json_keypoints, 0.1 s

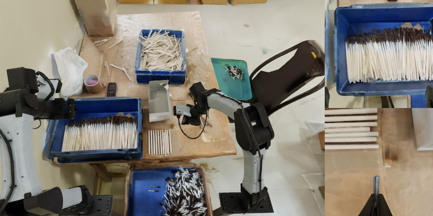R 367 -98 77, -4 46 -89, 100 2 -3, 4. L 270 376 355, 48 0 -88, 2 -100 1, 98. Camera -112 26 950, 55 -2 -84, -2 -100 1
{"right": {"points": [371.7, -153.6, 183.5, 355.0, -98.5, 77.5, 378.8, -98.0, 76.8]}, "left": {"points": [212.9, 376.6, 460.1, 271.4, 317.4, 355.4, 269.2, 435.5, 354.0]}}

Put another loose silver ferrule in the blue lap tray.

{"right": {"points": [370.2, -155.5, 195.2, 357.6, -100.4, 88.9, 377.6, -100.0, 88.6]}, "left": {"points": [212.9, 376.5, 460.1, 271.4, 317.2, 355.5, 269.2, 435.4, 354.1]}}
